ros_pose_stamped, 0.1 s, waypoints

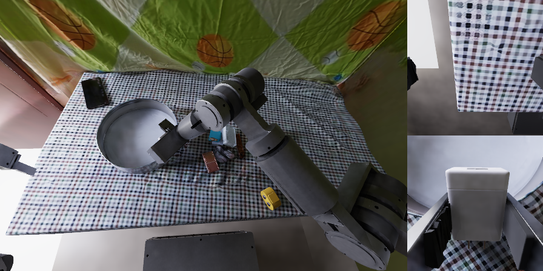R 494 113 104, 28 33 -90, 72 -69 -4, 34. L 412 535 104, -2 1 -100, 1 -100 -1, 96. Camera 265 51 580, 46 -9 -88, -6 -100 7
right_pose: {position: {x: 0.4941, y: 0.1129, z: 0.1035}, orientation: {x: -0.899, y: -0.377, z: -0.197, w: 0.104}}
right_gripper: {position: 0.0340}
left_pose: {position: {x: 0.4122, y: 0.5353, z: 0.1036}, orientation: {x: -1.000, y: -0.006, z: 0.009, w: 0.005}}
left_gripper: {position: 0.0959}

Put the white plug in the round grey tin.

right_pose: {position: {x: 0.5061, y: 0.1540, z: 0.1234}, orientation: {x: -0.870, y: -0.420, z: -0.233, w: 0.110}}
right_gripper: {position: 0.0299}
